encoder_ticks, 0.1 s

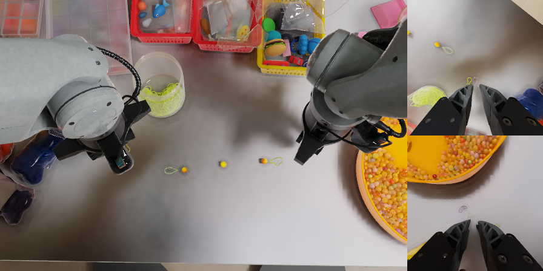R joints 22 -55 -61 -113 -66 -37 13, 327 -179 41, 0 -1 -100, -75 66 0, 17. L joints -13 -54 47 -108 1 2 -50, 339 143 42, -1 0 -100, -42 91 0, 12. Camera 102 19 827, 29 -3 -96, -9 -100 0
2297,1418,1349,762,1301,1626,2197,17,1895,1436,2582,817,2055,2075,1475,12

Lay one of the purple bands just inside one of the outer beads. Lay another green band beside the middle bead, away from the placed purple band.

2299,1446,1346,767,1389,1640,2251,16,1895,1436,2582,817,2055,2075,1475,11
